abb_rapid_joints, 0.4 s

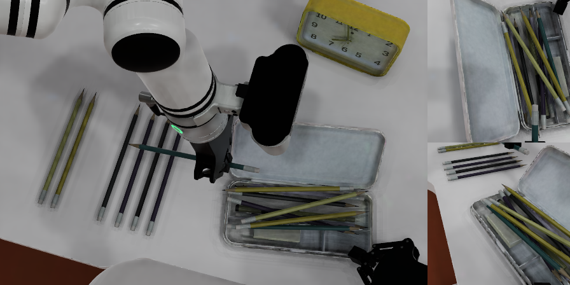R joints 22 72 -171 -80 -163 25 203, 249 -151 25, 29 69 -67, 92 -39 0, 0. L joints -72 -82 -24 -86 90 -55 23, 309 49 94, -1 -20 -98, -100 2 1, 5. Camera 109 9 752, 32 8 -94, 25 -97 0
T_ROB_R: MoveAbsJ [21.6,72.3,-170.8,-79.6,-163.0,24.9,203.1], vmax, fine, tool0;
T_ROB_R: g_MoveTo 0.0;
T_ROB_L: MoveAbsJ [-72.0,-82.5,-24.2,-85.9,90.3,-55.2,23.2], vmax, fine, tool0;
T_ROB_L: g_MoveTo 4.9;

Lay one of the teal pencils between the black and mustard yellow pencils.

T_ROB_L: MoveAbsJ [-70.8,-80.7,-24.0,-87.2,89.6,-55.8,35.2], vmax, fine, tool0;
T_ROB_L: g_MoveTo 1.5;
